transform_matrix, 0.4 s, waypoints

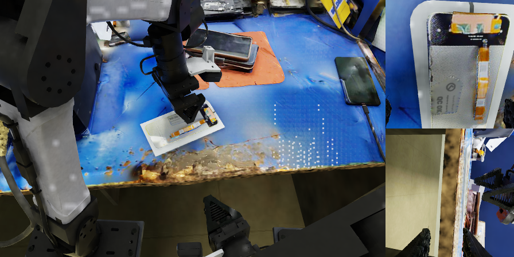R 76 -4 1, 86 48 -20, 18 8 98, 30. L 289 67 42, -15 -11 -98, -86 -48 19, 94. Camera -78 14 539, 53 4 -85, 5 -100 -2
right matrix: -0.482 0.183 0.857 0.076 0.876 0.080 0.475 -0.004 0.018 0.980 -0.199 0.001; gripper: 0.030
left matrix: 0.488 -0.860 -0.150 0.289 -0.872 -0.476 -0.113 0.067 0.026 0.186 -0.982 0.042; gripper: 0.094

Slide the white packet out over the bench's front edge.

right matrix: -0.480 0.133 0.867 0.079 0.877 0.089 0.472 -0.007 -0.014 0.987 -0.159 0.006
left matrix: 0.483 -0.853 -0.196 0.280 -0.876 -0.472 -0.101 0.069 -0.006 0.220 -0.975 0.041
